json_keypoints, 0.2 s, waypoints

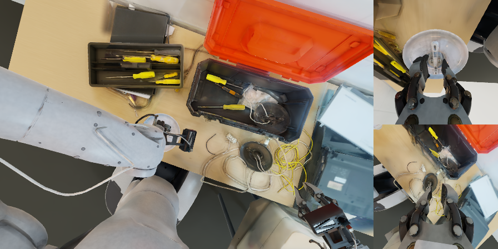R 349 -290 302, 39 55 -74, 88 -45 14, 21. L 242 132 156, 0 0 -100, -95 -32 0, 28. Camera 373 93 770, -9 -4 -100, 53 -85 -1
{"right": {"points": [301.9, -356.5, 389.8, 330.8, -281.1, 298.7, 367.3, -299.6, 304.3]}, "left": {"points": [241.6, 132.0, 276.5, 218.8, 124.7, 156.4, 264.3, 140.3, 156.5]}}

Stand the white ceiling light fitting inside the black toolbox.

{"right": {"points": [302.1, -356.7, 389.6, 331.0, -281.2, 298.6, 367.3, -299.6, 304.1]}, "left": {"points": [242.7, 131.7, 297.1, 232.5, 128.8, 177.1, 251.5, 135.2, 177.0]}}
